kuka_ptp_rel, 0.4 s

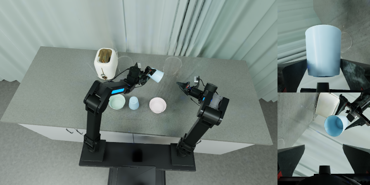R joints -26 104 46 18 -75 24, 387 -252 218, 59 79 -19, -25 39 89, 83. L joints -30 114 68 27 18 -70, 458 -75 238, 61 -72 -34, -5 39 -92, 64. Camera -155 -8 1072, 49 2 -87, 5 -100 0

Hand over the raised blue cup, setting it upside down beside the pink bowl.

R: PTP_REL {A1 -6.49, A2 0.71, A3 7.10, A4 -22.93, A5 -0.99, A6 -20.08}
R: GRIP(83.1)
L: PTP_REL {A1 -5.38, A2 -0.89, A3 7.72, A4 -12.58, A5 -9.47, A6 5.71}
L: GRIP(50.2)
